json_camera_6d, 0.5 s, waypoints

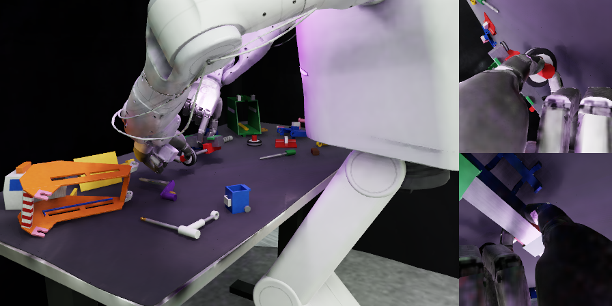R -70 -39 1176, -10 94 32, 56 -22 80, 24, tips -38 -79 198, -36 -110 197, -18 -75 99, 1 -78 91, 19 -87 80. L -115 13 1070, 62 50 60, -78 26 58, 14, tips -40 85 193, -39 106 194, -17 75 101, 3 76 93, 21 82 84. Camera 338, 0 -97 -26
{"right": {"position": [-0.070, -0.039, 1.176], "rotation": [-0.822, -0.259, 0.507, 0.561, -0.216, 0.799], "gripper": 0.024, "thumb": [-0.038, -0.079, 0.198], "index": [-0.036, -0.110, 0.197], "middle": [-0.018, -0.075, 0.099], "ring": [0.001, -0.078, 0.091], "little": [0.019, -0.087, 0.080]}, "left": {"position": [-0.115, 0.013, 1.070], "rotation": [-0.133, 0.824, -0.551, -0.775, 0.260, 0.575], "gripper": 0.014, "thumb": [-0.040, 0.085, 0.193], "index": [-0.039, 0.106, 0.194], "middle": [-0.017, 0.075, 0.101], "ring": [0.003, 0.076, 0.093], "little": [0.021, 0.082, 0.084]}}

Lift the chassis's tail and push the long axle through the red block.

{"right": {"position": [-0.070, -0.039, 1.175], "rotation": [-0.822, -0.258, 0.508, 0.561, -0.215, 0.799], "gripper": 0.000, "thumb": [-0.038, -0.079, 0.198], "index": [-0.035, -0.110, 0.197], "middle": [-0.018, -0.075, 0.099], "ring": [0.001, -0.078, 0.091], "little": [0.019, -0.087, 0.080]}, "left": {"position": [-0.112, 0.012, 1.075], "rotation": [-0.134, 0.824, -0.551, -0.775, 0.259, 0.576], "gripper": 0.000, "thumb": [-0.040, 0.084, 0.194], "index": [-0.039, 0.106, 0.194], "middle": [-0.017, 0.075, 0.101], "ring": [0.003, 0.076, 0.093], "little": [0.021, 0.082, 0.084]}}
